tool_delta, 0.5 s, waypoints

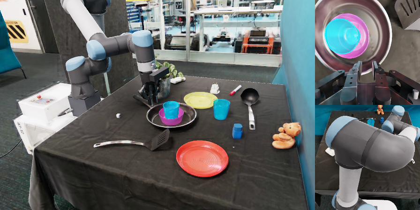R -49 431 853, 7 100 6, -67 9 -74, 22. Camera 552, -3 47 88, 100 7 0

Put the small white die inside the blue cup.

R316577536490498466514
